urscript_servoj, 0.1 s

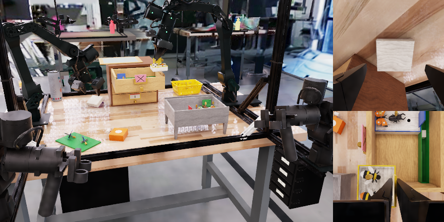R joints 0 98 105 -77 1 0, 12 -86 255, 2 35 -94, 100 -3 1, 3. L joints 27 79 43 -29 -9 161, 161 201 75, 32 -29 -90, 67 74 0, 80. Camera -1255 228 503, 90 -26 -36, -27 -96 0
servoj([-0.0059, 1.7054, 1.8302, -1.3398, 0.0149, -0.0048]) # right
rq_move(246) # right
servoj([0.4683, 1.3806, 0.7445, -0.5057, -0.1639, 2.8155]) # left
rq_move(1) # left

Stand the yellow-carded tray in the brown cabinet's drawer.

servoj([-0.0649, 1.7422, 1.8747, -1.3433, -0.0104, -0.0609]) # right
rq_move(255) # right
